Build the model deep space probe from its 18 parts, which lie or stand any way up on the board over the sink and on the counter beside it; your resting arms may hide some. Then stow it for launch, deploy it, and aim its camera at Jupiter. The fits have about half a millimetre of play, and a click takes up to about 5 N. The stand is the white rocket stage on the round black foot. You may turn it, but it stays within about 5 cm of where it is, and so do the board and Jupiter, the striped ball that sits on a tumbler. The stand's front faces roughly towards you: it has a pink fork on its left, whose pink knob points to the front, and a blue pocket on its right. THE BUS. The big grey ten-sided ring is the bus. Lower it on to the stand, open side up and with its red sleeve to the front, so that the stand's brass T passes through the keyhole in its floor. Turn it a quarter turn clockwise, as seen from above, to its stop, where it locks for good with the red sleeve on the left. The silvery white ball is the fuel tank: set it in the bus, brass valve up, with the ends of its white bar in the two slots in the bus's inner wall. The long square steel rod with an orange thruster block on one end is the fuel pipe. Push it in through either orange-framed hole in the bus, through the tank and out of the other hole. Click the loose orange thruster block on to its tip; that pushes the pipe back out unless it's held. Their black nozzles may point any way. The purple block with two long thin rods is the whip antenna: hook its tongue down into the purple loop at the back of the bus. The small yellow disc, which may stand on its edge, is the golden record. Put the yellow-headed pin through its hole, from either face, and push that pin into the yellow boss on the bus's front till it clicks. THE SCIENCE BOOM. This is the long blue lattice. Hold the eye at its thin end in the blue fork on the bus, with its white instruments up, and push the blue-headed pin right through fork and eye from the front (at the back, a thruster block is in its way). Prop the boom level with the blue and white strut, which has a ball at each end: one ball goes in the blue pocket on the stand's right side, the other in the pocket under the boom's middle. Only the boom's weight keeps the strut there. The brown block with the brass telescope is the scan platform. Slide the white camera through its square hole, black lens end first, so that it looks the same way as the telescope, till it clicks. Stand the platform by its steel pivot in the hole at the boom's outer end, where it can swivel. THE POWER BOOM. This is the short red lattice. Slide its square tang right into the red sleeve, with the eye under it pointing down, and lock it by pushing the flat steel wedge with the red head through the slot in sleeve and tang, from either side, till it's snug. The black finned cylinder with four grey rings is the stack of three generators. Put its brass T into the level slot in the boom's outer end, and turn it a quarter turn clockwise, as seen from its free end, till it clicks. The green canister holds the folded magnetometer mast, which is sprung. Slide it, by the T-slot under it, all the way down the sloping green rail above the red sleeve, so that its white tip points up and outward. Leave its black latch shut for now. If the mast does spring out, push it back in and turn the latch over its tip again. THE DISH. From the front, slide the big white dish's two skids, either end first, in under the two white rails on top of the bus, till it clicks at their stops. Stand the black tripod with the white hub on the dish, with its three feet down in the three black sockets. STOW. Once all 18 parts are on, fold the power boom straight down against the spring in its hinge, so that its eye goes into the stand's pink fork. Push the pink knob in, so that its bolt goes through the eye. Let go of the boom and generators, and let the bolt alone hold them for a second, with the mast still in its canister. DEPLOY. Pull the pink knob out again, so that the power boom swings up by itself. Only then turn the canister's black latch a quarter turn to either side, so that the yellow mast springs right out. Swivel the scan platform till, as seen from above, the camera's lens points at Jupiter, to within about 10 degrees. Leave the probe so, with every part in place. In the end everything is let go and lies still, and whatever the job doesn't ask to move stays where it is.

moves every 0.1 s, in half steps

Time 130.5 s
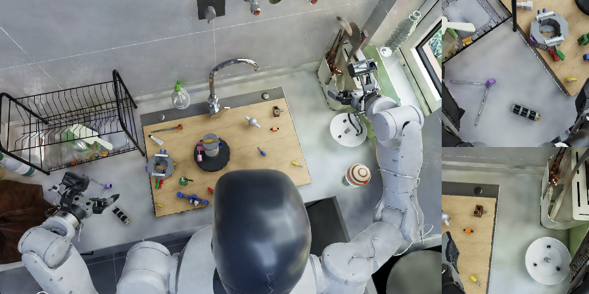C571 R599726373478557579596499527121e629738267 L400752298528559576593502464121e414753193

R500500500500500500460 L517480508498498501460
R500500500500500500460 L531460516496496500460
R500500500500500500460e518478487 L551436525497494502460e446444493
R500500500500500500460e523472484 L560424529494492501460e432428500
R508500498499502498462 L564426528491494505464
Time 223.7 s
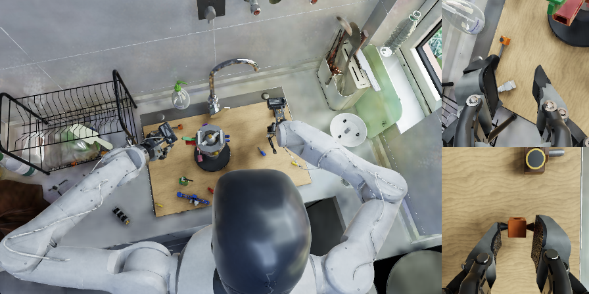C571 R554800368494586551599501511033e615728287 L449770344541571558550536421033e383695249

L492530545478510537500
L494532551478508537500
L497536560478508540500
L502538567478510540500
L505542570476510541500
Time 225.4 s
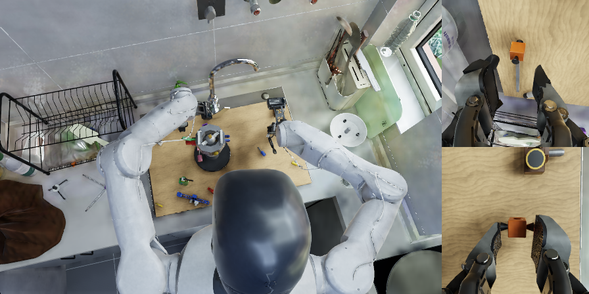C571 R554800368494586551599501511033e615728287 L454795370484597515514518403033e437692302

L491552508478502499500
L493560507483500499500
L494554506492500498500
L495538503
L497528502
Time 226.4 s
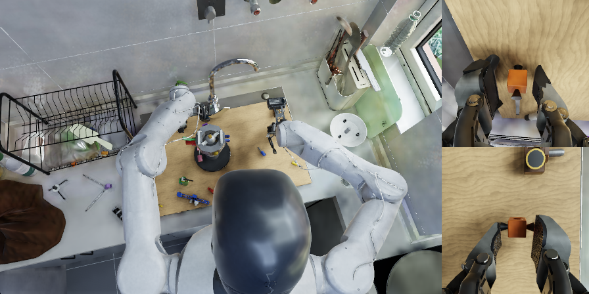C571 R554800368494586551599501511033e615728287 L452808371485599505514507401032e444705305

L503500501500500500468
L503500501500500500468
L500500500500500500481
L500502500500500500482
L500502500500500500482
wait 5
L500486500
L500474500
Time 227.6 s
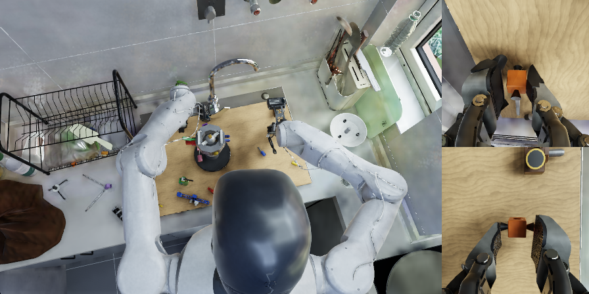C571 R554800368494586551599501511033e615728287 L453807371485599505513507401019e444704305

L498456501
L498446501
L502462503
L504484502
hold
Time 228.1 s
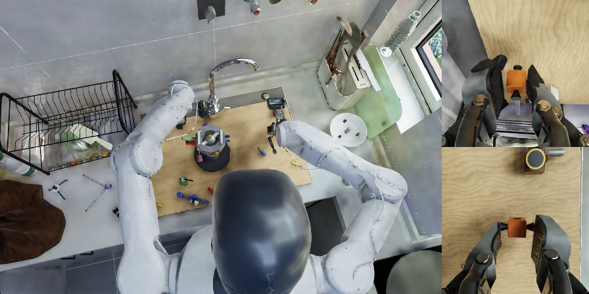C571 R554800368494586551599501511033e615728287 L452799371485599505513507401019e442698304

hold
hold
hold
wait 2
L497496488503488501490
L493492476503476501490
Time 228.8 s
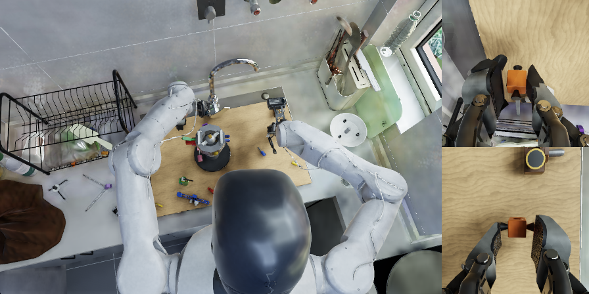C571 R554800368494586551599501511033e615728287 L452799370485599506520509402019e441696304

L488486461502464499490
L483482454502456499490
L484478447502454499490
L484478447503452498490
L483482445501452497490
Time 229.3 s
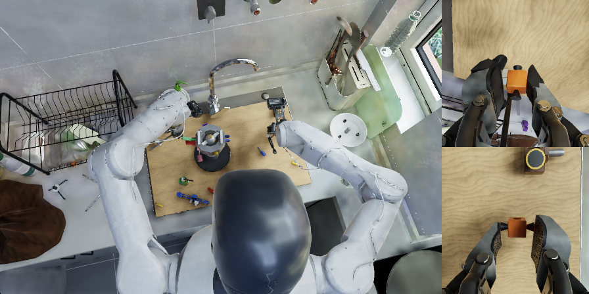C571 R554800368494586551599501511033e615728287 L449794357485599502559511420019e431687300

L481484443501452497490
L483494445501450497490
L483500442498450497490
L483510442495452496490
L483516442495452496490
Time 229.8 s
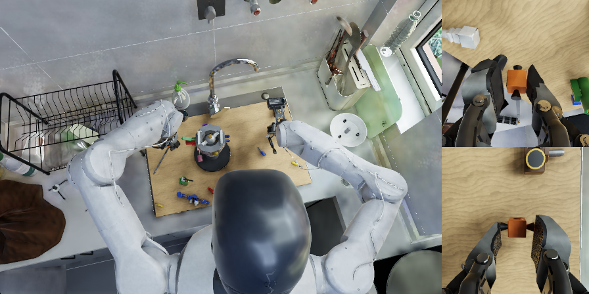C571 R554800368494586551599501511033e615728287 L445794342488599494589508455019e421683294

L481520443495450496490
L483520442496452493490e444516474
L486518450497458495490e445518473
L492516456497462495490
L496524470497474495490
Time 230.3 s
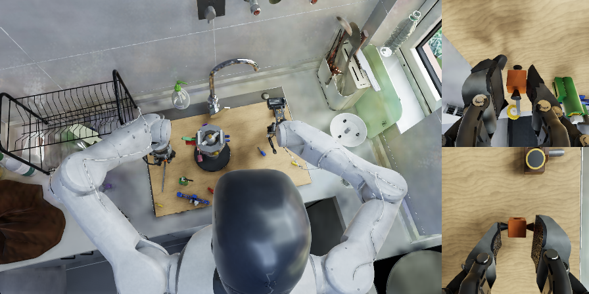C571 R554800368494586551599501511033e615728287 L442799330496599488600503493019e410686289

L496532479498484497490
L497540488499492498490
L500542496
L499532498
L500522500
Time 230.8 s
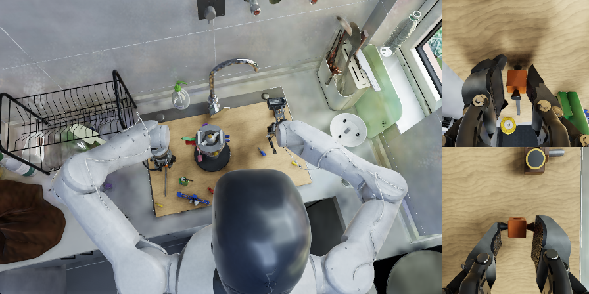C571 R554800368494586551599501511033e615728287 L442807328498599487600502498019e409691289

L501510502
L501504502
hold
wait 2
L499502503501500502514
L499500503501500502512
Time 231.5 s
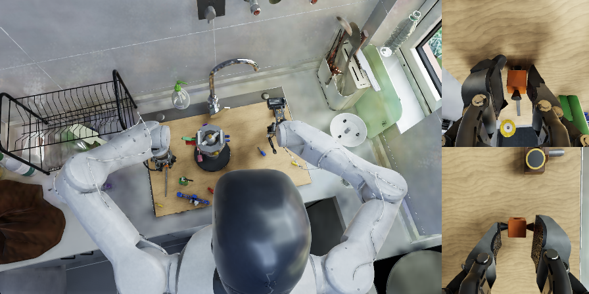C571 R554800368494586551599501511033e615728287 L442808328498599487600502498024e409691290

L498500501500500500509
hold
hold
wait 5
L501482502
L500462504
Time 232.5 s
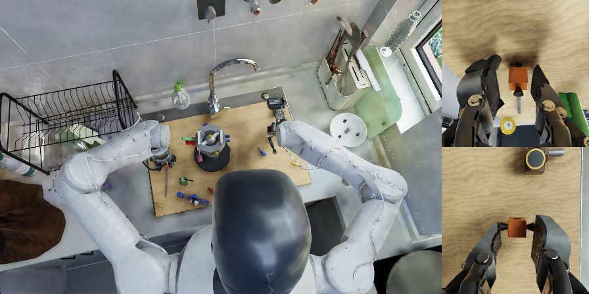C571 R554800368494586551599501511033e615728287 L442806328498599487600502498029e409690289

L500432512
L498414513
L501396516
L501386516
L503390505504502502500
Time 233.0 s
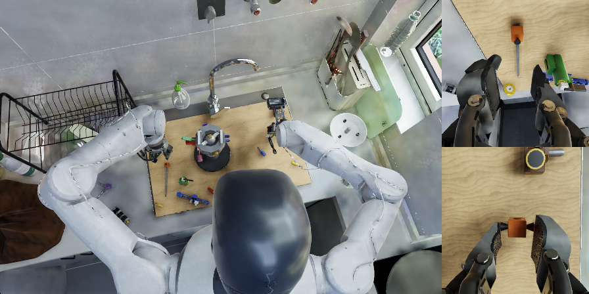C571 R554800368494586551599501511033e615728287 L442782330498599486600502498029e407679282

L506400491508504505500
L514422461512510509500e474462446
L520438441518514510500e468470440
L529454426518518510500
L528462424519518512500
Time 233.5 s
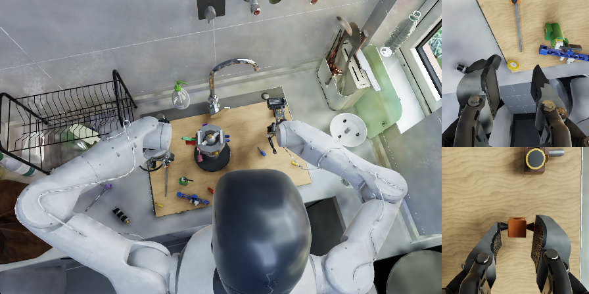C571 R554800368494586551599501511033e615728287 L446765318488599500599512490029e402669270

L527468418519522512500
L526470416520528513500
L518482442515532512500
L512494467510536508500
L502508492504542507500e513476487
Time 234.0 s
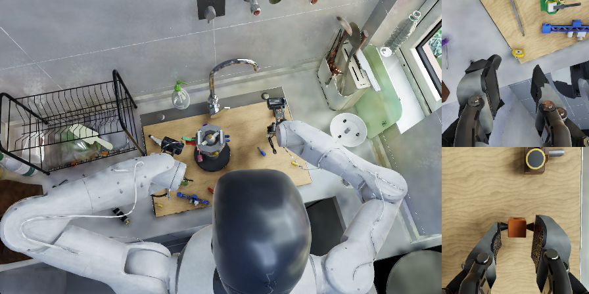C571 R554800368494586551599501511033e615728287 L450761304482597516591523465029e400665261

L496516505497548507500e514480496
L490520514496548509500
L491522515495548508500
L491524515495548508500
L492524517497548507500
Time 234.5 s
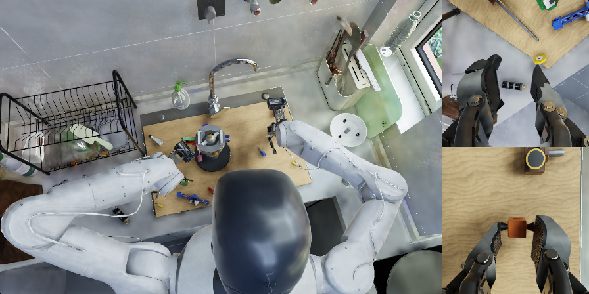C571 R554800368494586551599501511033e615728287 L448766307484596521563526427029e402662261

L492524514494550506500
L492524514494548506500
L492522517497548507500
L491524515495550508500e492516510
L491524515494548506500e490520511
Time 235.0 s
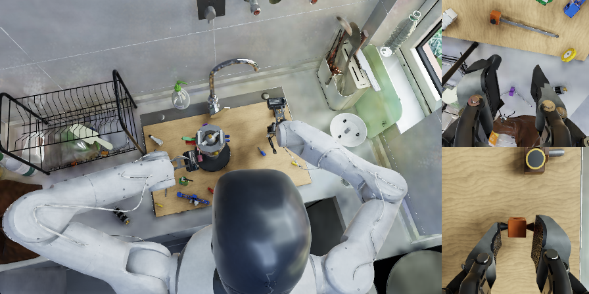C571 R554800368494586551599501511033e615728287 L446772312489597523520525405029e402664263

L495524515496548505500
L493524516496548505500
L495524515494548506500
L493524516494548506500
L493524516494550506500e488526512
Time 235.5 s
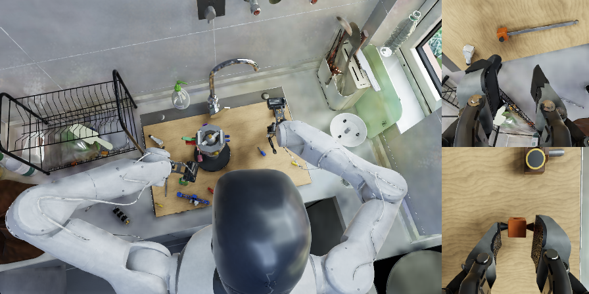C571 R554800368494586551599501511033e615728287 L444778317494597523473520406029e401668266

L492526514494548506500e485530509
L496524517496548505500
L496524517496548505500
L495524515494548506500
L495524515494550506500
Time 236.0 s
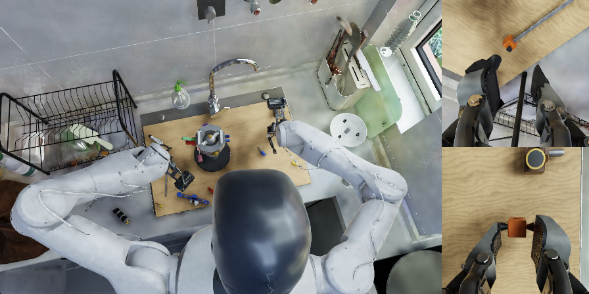C571 R554800368494586551599501511033e615728287 L443784322499598520432514428029e399673270

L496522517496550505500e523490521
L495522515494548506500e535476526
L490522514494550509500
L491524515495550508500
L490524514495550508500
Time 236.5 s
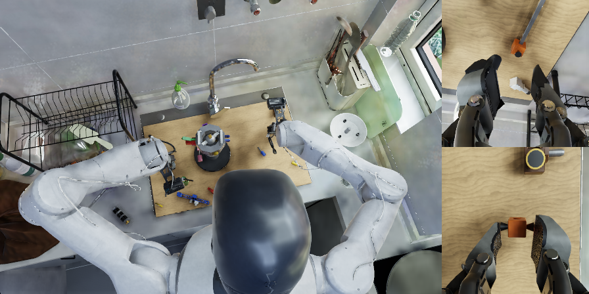C571 R554800368494586551599501511033e615728287 L443789327502599516406507466029e405671275

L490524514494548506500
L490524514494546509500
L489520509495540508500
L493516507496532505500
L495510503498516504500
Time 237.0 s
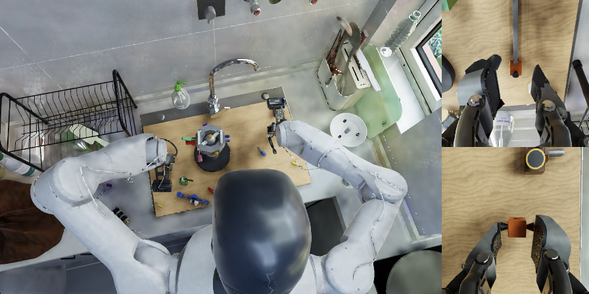C571 R554800368494586551599501511033e615728287 L442794330503599511400503500029e412670281

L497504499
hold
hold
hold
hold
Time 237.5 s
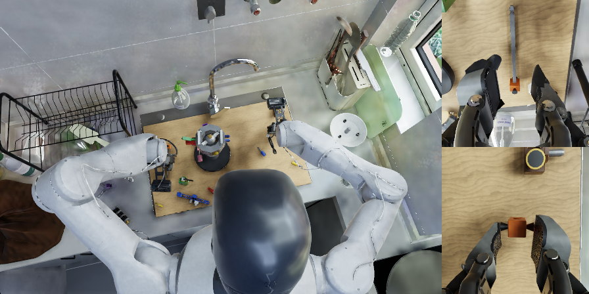C571 R554800368494586551599501511033e615728287 L441794330502599511400502501029e413670282

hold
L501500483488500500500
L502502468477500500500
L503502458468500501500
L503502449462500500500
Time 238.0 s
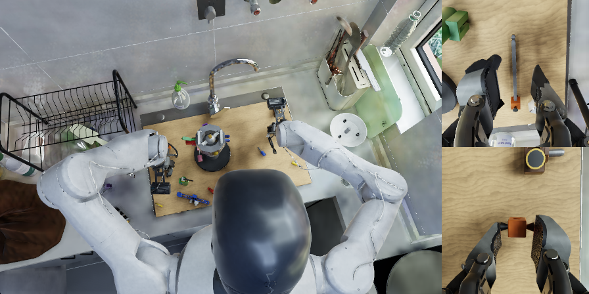C571 R554800368494586551599501511033e615728287 L442795322501600492400502502029e416670284

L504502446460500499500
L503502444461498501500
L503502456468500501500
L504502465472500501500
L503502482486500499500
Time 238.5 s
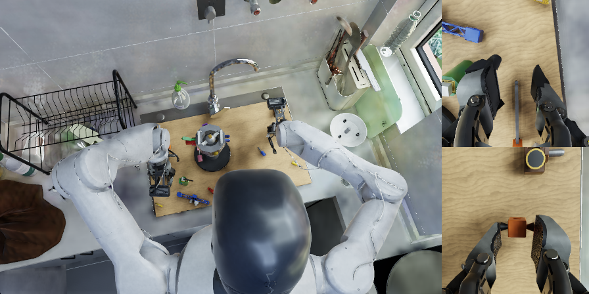C571 R554800368494586551599501511033e615728287 L442796310501593463400501501029e421673289

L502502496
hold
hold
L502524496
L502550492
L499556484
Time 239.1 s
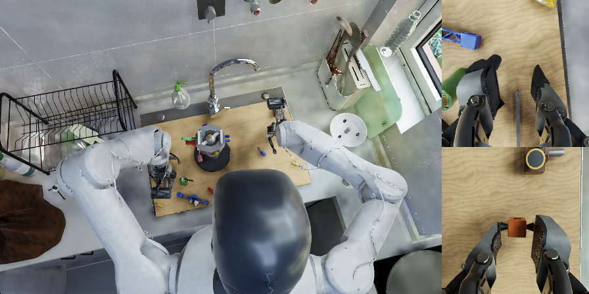C571 R554800368494586551599501511033e615728287 L442802308501593462400502501029e421677292

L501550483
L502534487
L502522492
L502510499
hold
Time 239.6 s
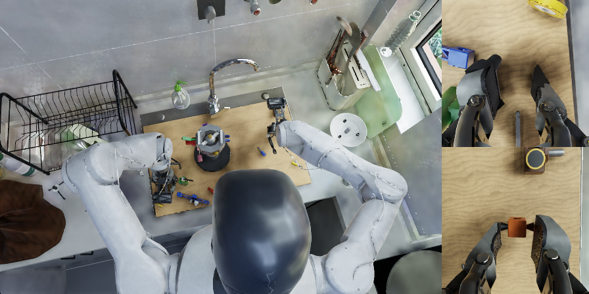C571 R554800368494586551599501511033e615728287 L442808306501592462400502501029e421681294

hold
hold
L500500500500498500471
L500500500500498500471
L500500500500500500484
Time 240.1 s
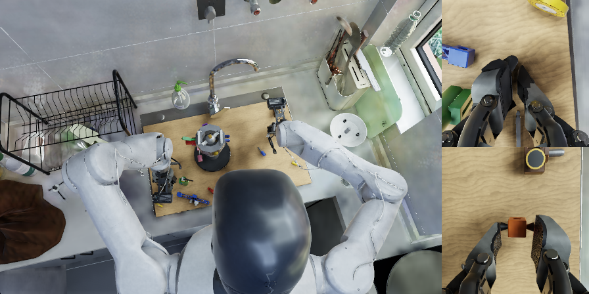C571 R554800368494586551599501511033e615728287 L442808306501592462400502501000e421681294

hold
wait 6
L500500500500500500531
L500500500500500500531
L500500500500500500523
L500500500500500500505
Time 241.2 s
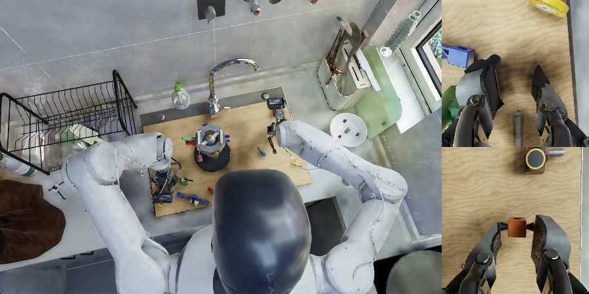C571 R554800368494586551599501511033e615728287 L442808306501592462400502501030e421681294

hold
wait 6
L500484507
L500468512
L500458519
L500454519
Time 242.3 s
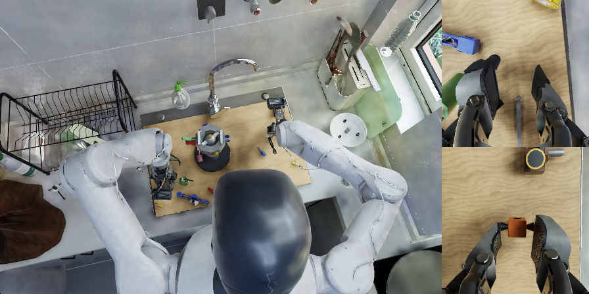C571 R554800368494586551599501511033e615728287 L442802308501592462400502501031e421678292

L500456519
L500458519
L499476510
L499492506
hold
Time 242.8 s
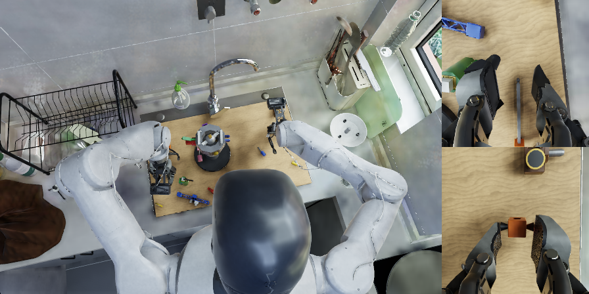C571 R554800368494586551599501511033e615728287 L442796311501593462400502501031e421674290

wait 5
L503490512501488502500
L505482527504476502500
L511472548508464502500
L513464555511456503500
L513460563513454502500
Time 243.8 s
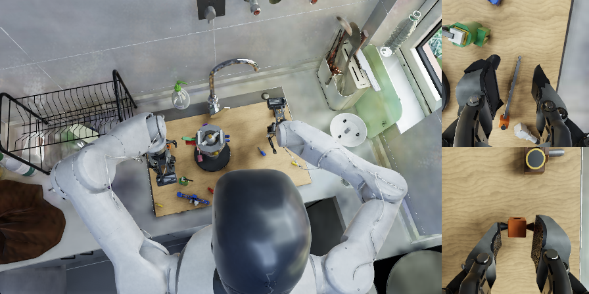C571 R554800368494586551599501511033e615728287 L444790320509594468404500472031e420673289

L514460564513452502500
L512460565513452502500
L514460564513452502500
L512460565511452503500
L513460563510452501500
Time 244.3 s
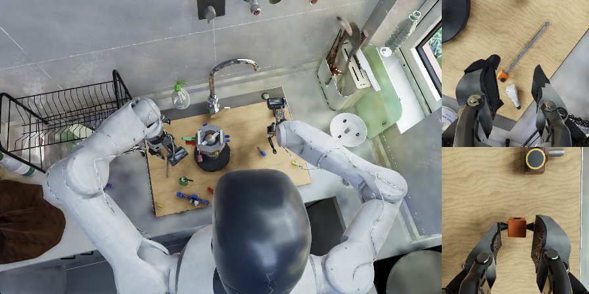C571 R554800368494586551599501511033e615728287 L447780336518597483427502432031e418670286

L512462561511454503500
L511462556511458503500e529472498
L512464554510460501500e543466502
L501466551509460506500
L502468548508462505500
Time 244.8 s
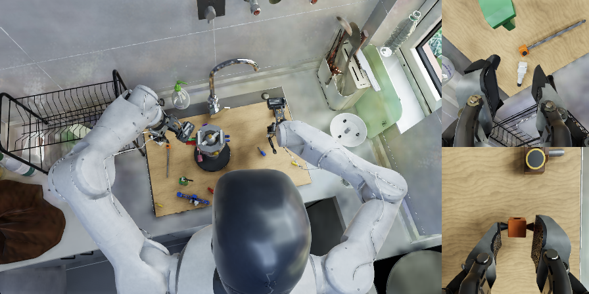C571 R554800368494586551599501511033e615728287 L449771349520598499459508409031e424666286

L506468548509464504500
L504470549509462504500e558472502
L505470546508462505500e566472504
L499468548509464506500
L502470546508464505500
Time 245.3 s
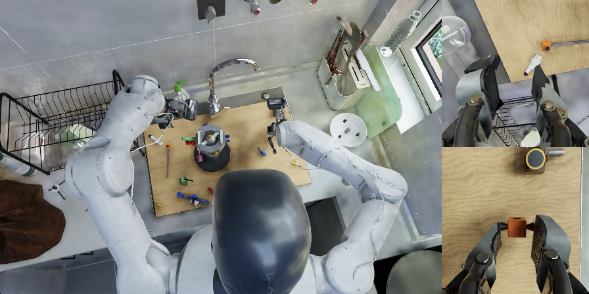C571 R554800368494586551599501511033e615728287 L452764360517598512489514402031e435661286

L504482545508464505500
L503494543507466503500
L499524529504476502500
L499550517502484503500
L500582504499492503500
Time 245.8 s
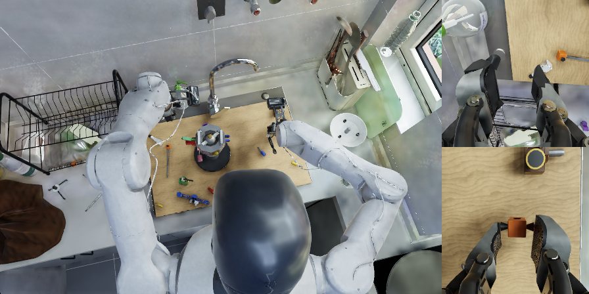C571 R554800368494586551599501511033e615728287 L453768369510597521515520403031e444664291

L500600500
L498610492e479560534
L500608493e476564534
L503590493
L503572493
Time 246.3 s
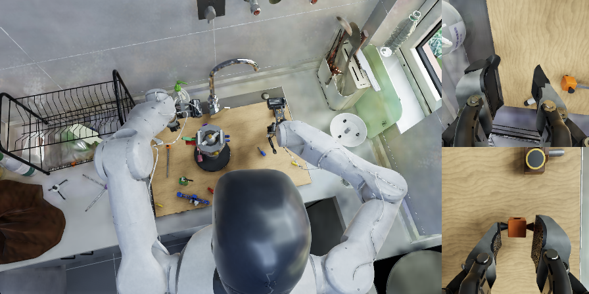C571 R554800368494586551599501511033e615728287 L452792369510597521516519403031e442677298

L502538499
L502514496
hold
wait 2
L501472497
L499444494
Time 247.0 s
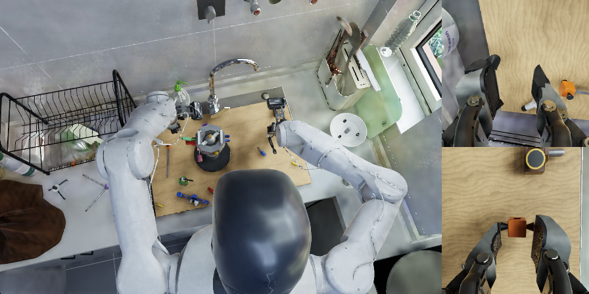C571 R554800368494586551599501511033e615728287 L453792368510597520515519403031e441677298

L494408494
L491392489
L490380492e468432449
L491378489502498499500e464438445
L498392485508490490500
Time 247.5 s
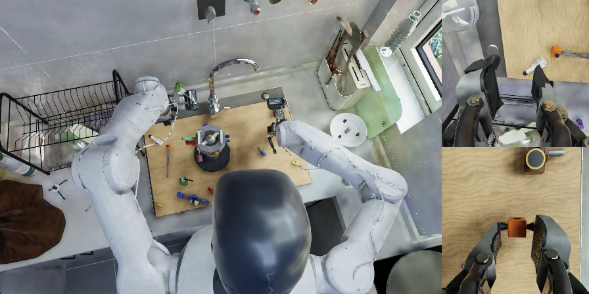C571 R554800368494586551599501511033e615728287 L451764365511597521517519403031e436662287

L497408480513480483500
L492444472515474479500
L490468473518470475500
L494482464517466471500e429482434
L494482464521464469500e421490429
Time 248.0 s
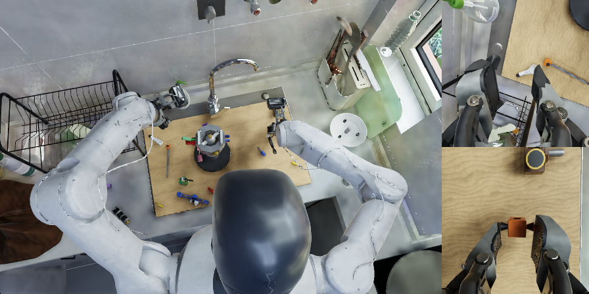C571 R554800368494586551599501511033e615728287 L450753359522588542547528416031e423652271

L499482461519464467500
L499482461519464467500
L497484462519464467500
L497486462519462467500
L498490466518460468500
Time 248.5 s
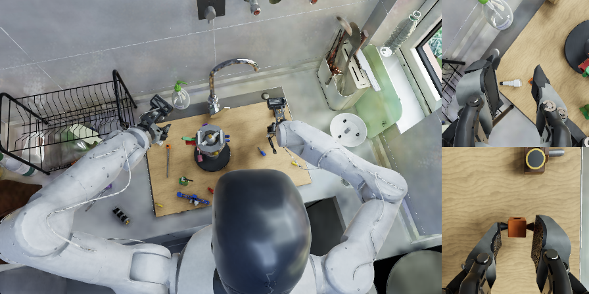C571 R554800368494586551599501511033e615728287 L449749351526569568580524445031e408654255

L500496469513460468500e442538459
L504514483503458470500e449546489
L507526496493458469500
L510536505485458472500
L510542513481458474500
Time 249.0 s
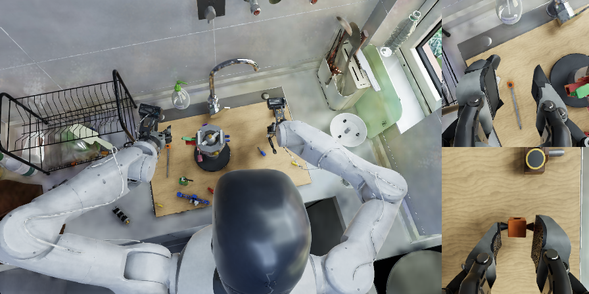C571 R554800368494586551599501511033e615728287 L449753350513566574598500483031e399663256

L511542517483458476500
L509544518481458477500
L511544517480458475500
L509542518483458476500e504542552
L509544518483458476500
